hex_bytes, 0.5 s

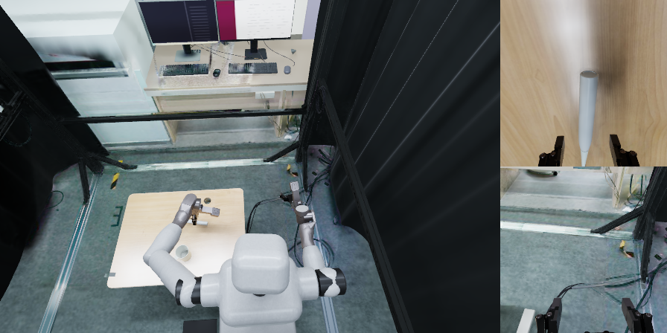R 215 1347 713, -18 58 79, 98 3 19, 70. L -351 1424 582, -12 99 3, -7 2 -100, 53. Camera 1499, -1 83 56, 100 1 0

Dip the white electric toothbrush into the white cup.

80080080080080080000080D80684E7DE7BC874417
